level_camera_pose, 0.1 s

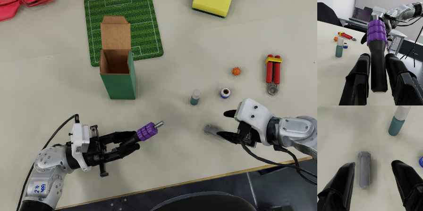R 151 623 186, -71 63 31, 39 0 92, 45. L -56 572 137, 96 -13 26, 22 -24 -95, 16. Camera 672, 0 94 35, 100 0 0
R538656297429563531539500592045 L486643284596487526522476405016

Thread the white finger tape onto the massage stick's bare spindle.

R542648305434570527538500593046 L486643284596487526522476406000
